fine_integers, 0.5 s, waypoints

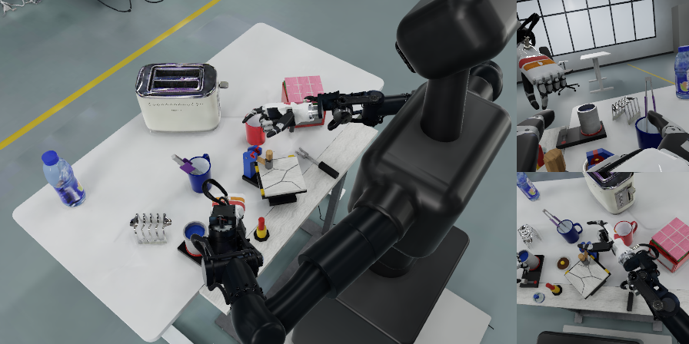R 443 -1 212, 13 99 9, 98 -11 -18, 88, tips -15 79 203, -18 189 212, -23 117 143, -43 121 142, -62 127 142. L 299 237 160, -19 -11 -98, 65 -75 -4, 31, tips 1 120 183, 6 177 185, 14 135 130, 34 139 128, 53 146 128. Camera -84 644 1135, 37 -46 -81, -78 -63 0
44326,-150,21237,-13014,-9509,-12107,8807,-1505,7908,20267,-1766,18861,21201,-2260,11673,14295,-4302,12139,14237,-6168,12714,14206,29891,23654,15987,28905,10860,-3390,3114,62,11966,18343,646,17695,18537,1428,13464,13013,3421,13903,12828,5308,14644,12751

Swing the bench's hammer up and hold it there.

44324,-152,21231,-13025,-9524,-12111,9044,-1507,7934,20272,-1769,18810,21209,-2260,11672,14295,-4302,12139,14237,-6168,12714,14206,30240,22554,15516,30326,8290,75,3796,63,11970,18342,647,17608,18506,1428,13464,13013,3421,13903,12826,5306,14643,12745
